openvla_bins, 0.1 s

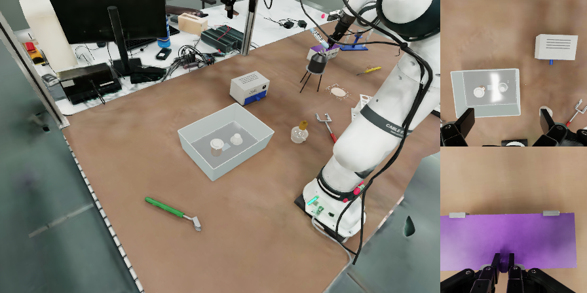R 724 -661 1545, -17 50 85, 84 -37 39, 15. L 69 -437 780, -1 65 76, 80 -45 40, 89. Camera 788, 7 -65 -76

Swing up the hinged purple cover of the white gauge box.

128 128 128 128 128 128 0 128 128 128 128 128 128 255
